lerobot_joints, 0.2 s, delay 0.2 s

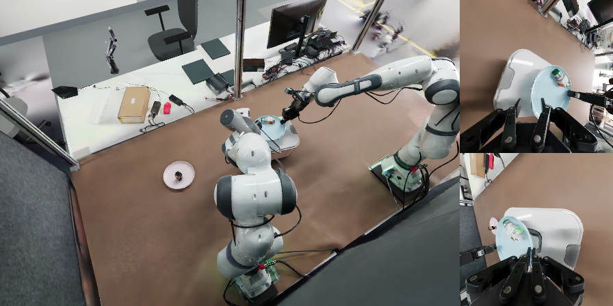R joints 33 17 9 -110 35 147 22, 495 -13 235, 4 54 -84, -14 -83 -54, 4. L joints 0 3 -28 -129 -48 145 0, 491 172 241, 8 -55 -83, 11 -82 56, 46. Camera -68 648 1243, 45 -25 -86, -49 -87 0
{"right_j1.pos": 33.3, "right_j2.pos": 17.4, "right_j3.pos": 8.6, "right_j4.pos": -110.0, "right_j5.pos": 35.4, "right_j6.pos": 147.0, "right_j7.pos": 22.5, "right_grip.pos": 5, "left_j1.pos": -0.2, "left_j2.pos": 2.7, "left_j3.pos": -28.4, "left_j4.pos": -129.3, "left_j5.pos": -47.8, "left_j6.pos": 144.8, "left_j7.pos": 0.1, "left_grip.pos": 54}

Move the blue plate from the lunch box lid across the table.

{"right_j1.pos": 28.1, "right_j2.pos": 12.1, "right_j3.pos": 8.1, "right_j4.pos": -116.2, "right_j5.pos": 39.6, "right_j6.pos": 144.6, "right_j7.pos": 14.2, "right_grip.pos": 0, "left_j1.pos": 4.6, "left_j2.pos": -2.3, "left_j3.pos": -24.5, "left_j4.pos": -123.5, "left_j5.pos": -29.5, "left_j6.pos": 129.4, "left_j7.pos": -8.6, "left_grip.pos": 59}
